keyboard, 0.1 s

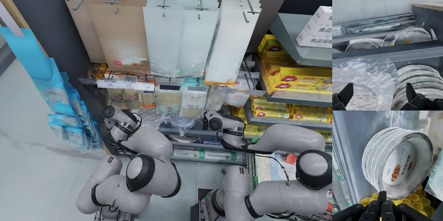R 407 1036 598, 38 78 50, 8 -56 82, 2. L -235 1046 595, 8 93 37, -98 0 22, 89. Camera 1196, 2 83 55, 100 -3 0

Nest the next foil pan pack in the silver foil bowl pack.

R> r1 z41
